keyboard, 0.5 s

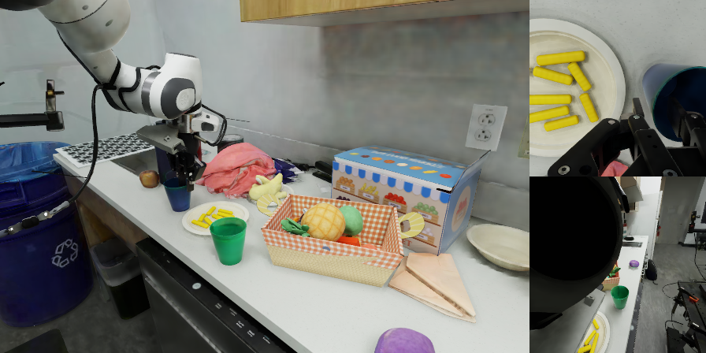R -229 349 800, -13 99 9, -79 -16 60, 30. Camera 432, -1 38 92, 100 3 0

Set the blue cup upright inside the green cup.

> r1 w1 x30
